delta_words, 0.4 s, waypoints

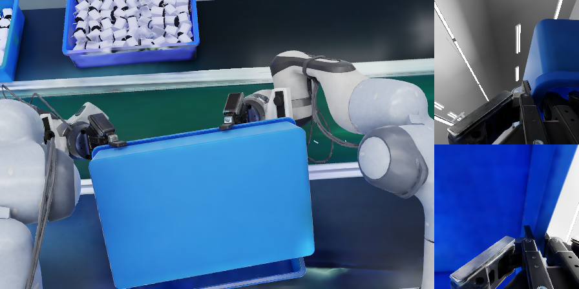R 18 762 402, -37 -70 -61, -11 -62 77, 12. L -191 757 362, 68 -62 -39, 11 62 -78, 12. Camera 1081, 0 90 44, 100 0 0

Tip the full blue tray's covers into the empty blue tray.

R right 2 near 3 tipaway 0 close 12 L down 2 away 2 ccw 1 close 12
